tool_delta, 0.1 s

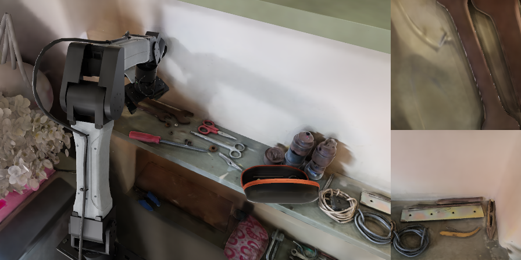R 506 387 172, 39 54 75, 88 2 -48, 98. L -159 629 692, -19 95 23, 74 -1 67, 92. Camera 1149, 0 74 68, 100 -1 0

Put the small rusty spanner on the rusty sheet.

R500500500 L501496500503500498501
